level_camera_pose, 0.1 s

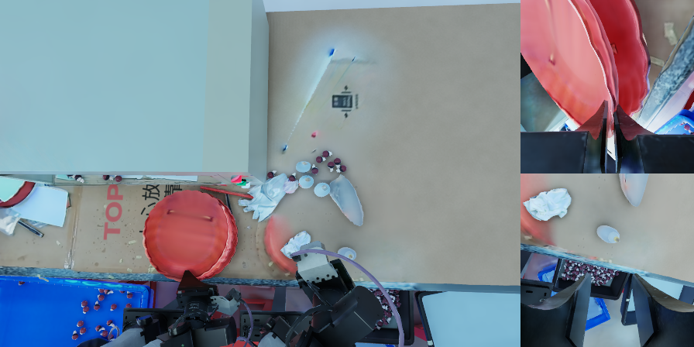R 96 751 -124, 11 83 55, 89 -32 31, 43. L -274 916 -155, -7 73 68, 1 69 -73, 5. Camera 987, -9 99 13, 100 9 0
R524688219511583555589468531043 L432729211493573568501569427005

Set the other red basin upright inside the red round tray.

R524688219511583555589468531044 L435732212498572569506569428000
